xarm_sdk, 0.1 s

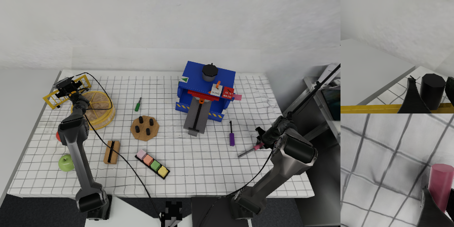R 279 -471 30, 1 2 -100, -90 -44 -1, 20. L 604 602 133, 72 69 -8, 69 -72 0, 39. Camera -104 22 910, 55 -2 -84, 0 -100 2
right.set_servo_cartesian([279.4, -471.3, 30.3, -179.2, 0.7, -64.1])
right.set_gripper_position(169)
left.set_servo_cartesian([604.3, 601.8, 133.2, 178.3, -85.4, 45.7])
left.set_gripper_position(334)

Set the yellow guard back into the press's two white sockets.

right.set_servo_cartesian([275.1, -471.3, 18.7, -179.9, 0.6, -62.8])
right.set_gripper_position(0)
left.set_servo_cartesian([604.1, 602.1, 131.1, 177.2, -85.0, 46.9])
left.set_gripper_position(340)
